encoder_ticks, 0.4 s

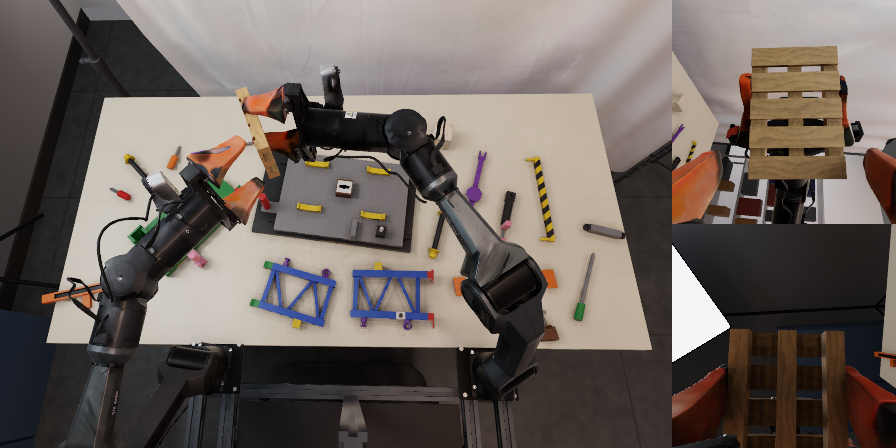R joints 33 111 -112 82 51 15, 356 137 444, 14 99 -6, -8 -5 -100, 79. L joints 1 55 -53 -80 33 -15, 277 151 445, 78 -63 -3, 7 4 100, 100. Camera 2 -3 980, 33 3 -94, 2 -100 -3
2428,3315,771,2986,2631,2220,79,2064,2675,1446,1133,2424,1882,100

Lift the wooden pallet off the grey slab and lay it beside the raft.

2428,3315,771,2986,2631,2219,37,1995,2740,1409,1115,2346,1903,100
